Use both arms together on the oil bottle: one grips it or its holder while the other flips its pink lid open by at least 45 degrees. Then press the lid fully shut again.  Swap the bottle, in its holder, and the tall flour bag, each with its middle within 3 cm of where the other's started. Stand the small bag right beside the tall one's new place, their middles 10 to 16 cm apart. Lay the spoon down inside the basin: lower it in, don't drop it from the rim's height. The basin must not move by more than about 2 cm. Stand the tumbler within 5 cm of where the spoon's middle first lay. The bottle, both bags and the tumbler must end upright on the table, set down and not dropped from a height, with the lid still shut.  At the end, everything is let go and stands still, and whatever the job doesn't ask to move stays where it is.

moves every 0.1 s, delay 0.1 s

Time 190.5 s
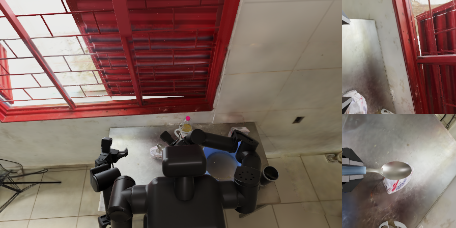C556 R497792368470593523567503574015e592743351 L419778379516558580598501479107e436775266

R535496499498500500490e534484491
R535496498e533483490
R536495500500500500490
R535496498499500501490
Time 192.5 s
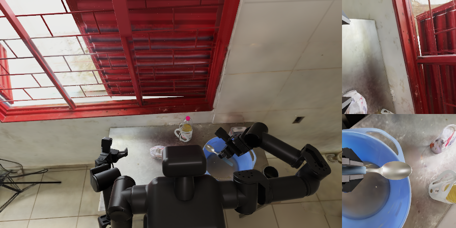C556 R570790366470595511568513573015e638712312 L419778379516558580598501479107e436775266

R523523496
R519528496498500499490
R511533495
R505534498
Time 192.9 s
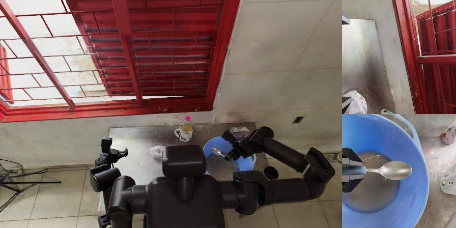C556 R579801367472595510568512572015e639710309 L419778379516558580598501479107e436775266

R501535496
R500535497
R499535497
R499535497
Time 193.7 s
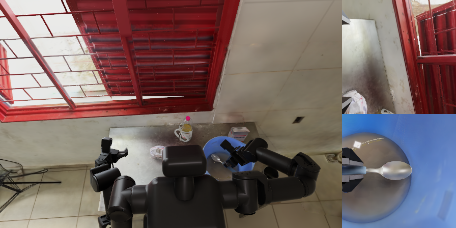C556 R581828365472596509568513572015e636723312 L419778379516558580598501479107e436775266

R498520501
R498521498
R497512499
R498509500
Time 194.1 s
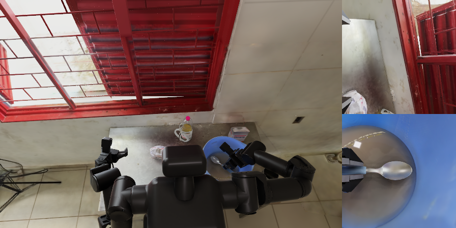C556 R582835365472596509568513572015e634728312 L419778379516558580598501479107e436775266

R497510501
R498510500
R497507500
R497506500
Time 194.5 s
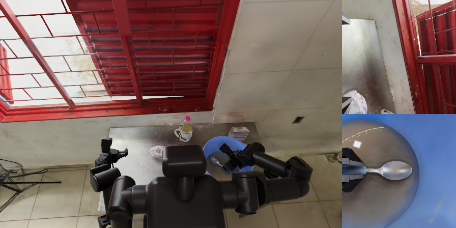C556 R582839366472596509568513572015e633730312 L419778379516558580598501479107e436775266

R497505500
R497505500
R497505500
R497504500
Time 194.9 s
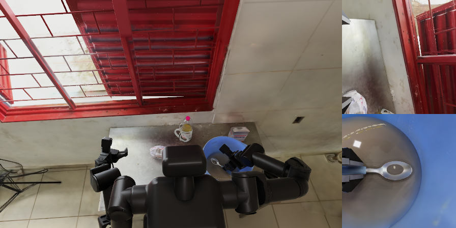C556 R583842365472595509568513572015e633731312 L419778379516558580598501479107e436775266

R497502501
R497500501
R497499501
R497499501
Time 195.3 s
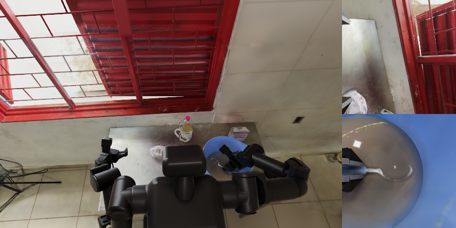C556 R582842366471595509568513572015e633732312 L419778379516558580598501479107e436775266

R497499501
R497499501
R497499501
R498499500
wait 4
R500500500500500500540 L513501503501501500500
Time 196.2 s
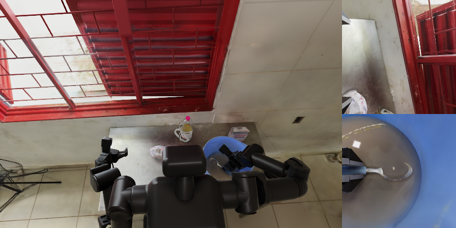C556 R582842365471595509568514572015e633731312 L419778379516558580598501479107e437775266

R500500500500500500540 L527502505502501499500
R503489504501499500540 L536503506502502498500
R505477507501498499540 L537504507502502499500e508500496
R507471511502497498531 L537503507502503499500e504499495
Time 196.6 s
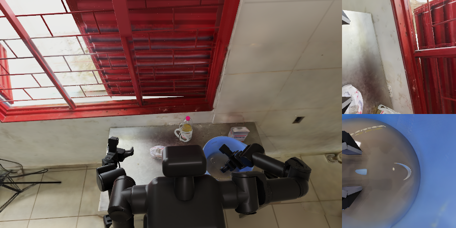C556 R583838366471595509567513573067e634729312 L431780382517555582598501479107e441776265

R506470512502496498518 L537503505502503499500
R507470511502496498505 L537503506502503499500
R507469512502496498500 L538504506502503498500
R507469512502497497500 L537504507502502499500e501500498
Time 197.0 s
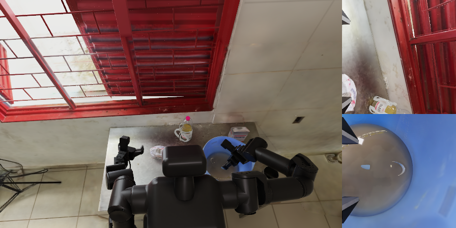C556 R585826370473596509563510577085e636723312 L445780385521552583597501475107e443776265

R506469513503497498500 L537505506502502499500e497499499
R506470512502496498500 L536505505502503499500
R508471511502496497500 L536505505501503498500
R507470514503496498500 L537505506501502499500
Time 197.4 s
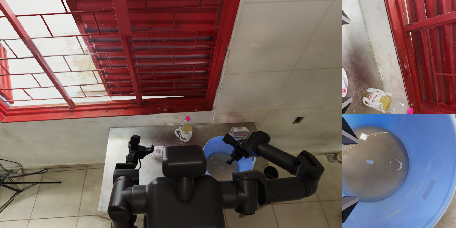C556 R588814374476596510559506581085e637718311 L460782388524550583596500473107e444776265

R509471515503495497500 L537503508503502499500e496502507
R511473517503495496500 L538503507503503498500e492502508
R511475518503494497500 L534504507502503500500
R513478521504493496500 L537503507502503499500
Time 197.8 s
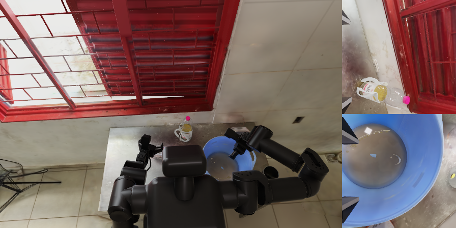C556 R592804380479597511552501586085e638714311 L474784392526546585596500470107e445777267

R515480523504492496500 L537502507502502499500
R515485524504492496500 L536503507502502499500e497503515
R516489524504492495500 L537502508502503498500e493503517
R516493524503491495500 L534504509503503500500
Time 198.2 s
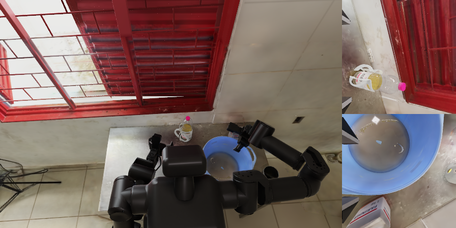C556 R598797390484598515540493591085e637714313 L488785395529544585595499468107e447778272

R517496526504490495500 L536503510503502500500
R517500526504490495500 L536505511502502499500e502503521
R517502525503491494500 L535503513502503498500e498503525
R517504526503491494500 L531505516503503500500
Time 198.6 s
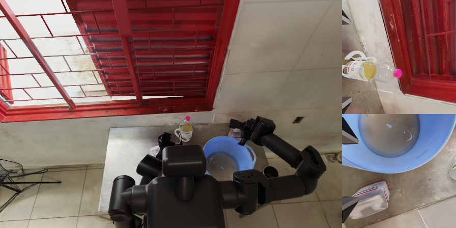C556 R605796400490598518525485596085e636716315 L502787400532540586594499465107e448779279

R517505526504490495500 L531506518503502500500
R511503515502495498500e497510504 L519504511
R509503512502496498500e497510504 L514503512502501499500e491500522
R509505515502494497500 L515504515e488499526
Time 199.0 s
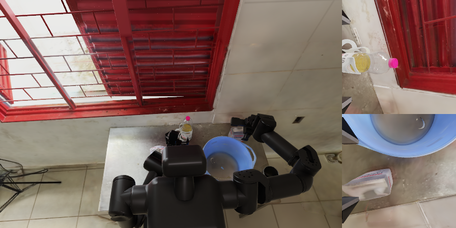C556 R610797409492597522513479597085e634720318 L511789405534537586593498464107e449780287

R511505514501495497500 L513506516502502501500
R506502509501498498500 L509501510
R505501507501498498500 L506503509
R505502508501497498500 L506503510e489497519
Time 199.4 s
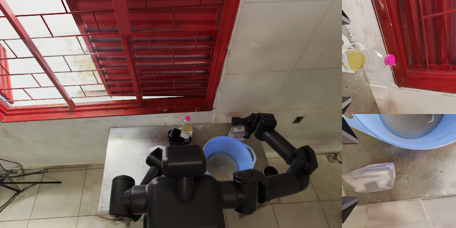C556 R613798413495597523506477597085e633722320 L514791410535536586593500462107e446779294

R505502508501498499500 L506502509501501500500e485497521
R504501506501498499500 L502501510502501502500
R504501505 L503502507
R503501505501499499500 L503501505501501500500e492497512
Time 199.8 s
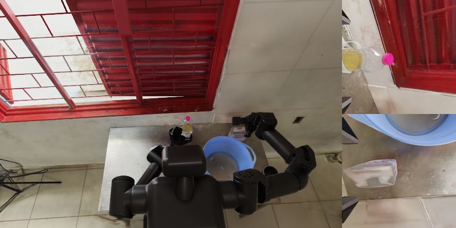C556 R615798415495597524503476597085e632723321 L516792413536536586592500462107e443779299

R502501505501498499500 L503501505e489496514
R502501504 L501502506
R503501504500499499500 L502501505
R502501503 L502501503
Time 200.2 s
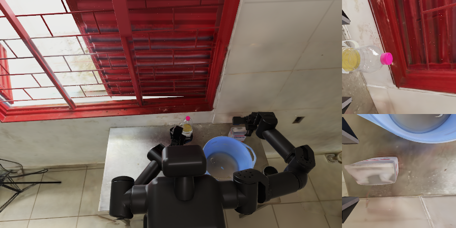C556 R616799417496597525501475597085e632723322 L517793415536535586592501461107e441778303

L502500502e493497508
Le492497507
L499499502
hold
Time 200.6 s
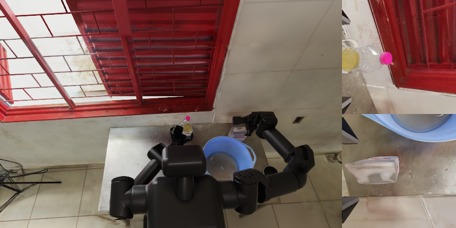C556 R616799417496597525500475597085e631724323 L517793416536535586592500461107e440777305

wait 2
R499510503500495500500 L503504508
R497520505500490500500 L507507517
R498529506500494500500 L510506522
R499533508 L510505523e505493524
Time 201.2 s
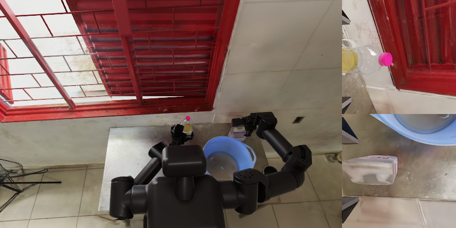C556 R615805420494597525492474596085e630726325 L519795421536535586592500461107e442776309

R498522504 L506502514e497493520
R498519503 L503502513
R500521505 L505504514
R499522504 L506504514
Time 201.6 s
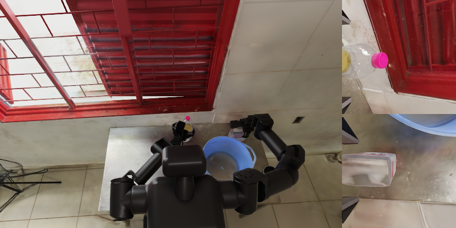C556 R614815422494597525492474596085e626731329 L521798427536535586592501461107e443774316

R499513502 L504500509e497494514
R499511502 L503500507e494493515
R500511502 L501501508
R499511502 L502501508
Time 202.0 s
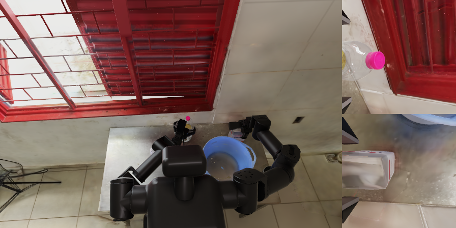C556 R614820423494597525492475596085e623733331 L523798430536535586592501461107e444772320

R499509502 L503501506
R499508501 L503500504e497494510
R500506501 L502500504e494494511
R500505501 L500500505
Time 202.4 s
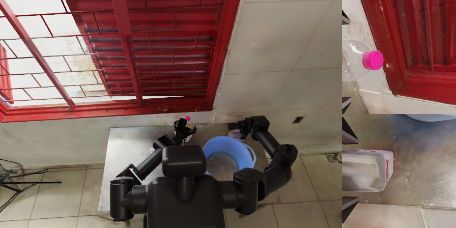C556 R614823424494597525492475596085e621735332 L524799432537535586592500461107e444771323

R500505501 L500500505
R500506502 L501501504
R500504502 L502500503
Le495495507
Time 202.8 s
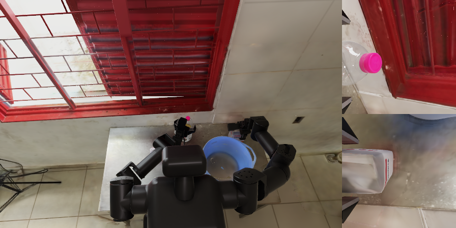C556 R614825424494597525492475596085e620736333 L524800433536535586592501461107e443770325

Le494496507
L498499501
hold
hold
